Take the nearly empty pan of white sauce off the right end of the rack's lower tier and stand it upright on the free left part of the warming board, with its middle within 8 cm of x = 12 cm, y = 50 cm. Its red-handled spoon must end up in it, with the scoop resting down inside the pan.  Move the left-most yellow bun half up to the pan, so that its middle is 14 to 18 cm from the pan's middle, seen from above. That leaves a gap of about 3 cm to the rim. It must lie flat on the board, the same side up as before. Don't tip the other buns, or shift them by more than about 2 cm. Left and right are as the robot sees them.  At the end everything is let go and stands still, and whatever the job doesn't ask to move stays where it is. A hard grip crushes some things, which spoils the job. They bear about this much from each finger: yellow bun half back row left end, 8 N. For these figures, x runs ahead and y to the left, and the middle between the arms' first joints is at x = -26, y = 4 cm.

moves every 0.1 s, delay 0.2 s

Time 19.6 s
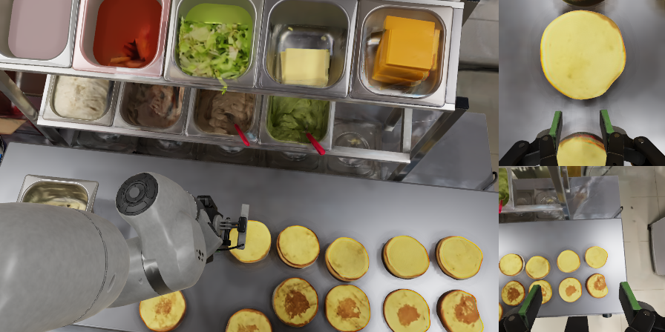C566 R596635286508587549599498489091e563593139 L481727309526596505494507400050e436574248

L484501502
L481500500
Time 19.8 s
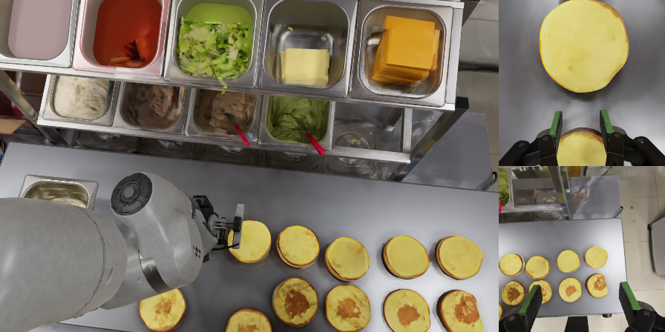C566 R596635286508587549599498489091e563593139 L479727310526596506494507400050e436574249

L477499501
L475499501
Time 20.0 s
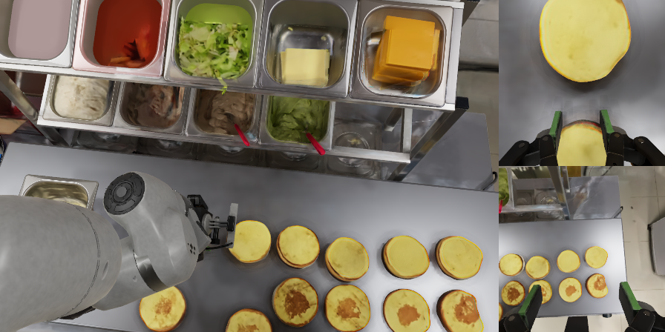C566 R596635286508587549599498489091e563593139 L475727310526596506494507400050e434573249

L473500501
L474500501
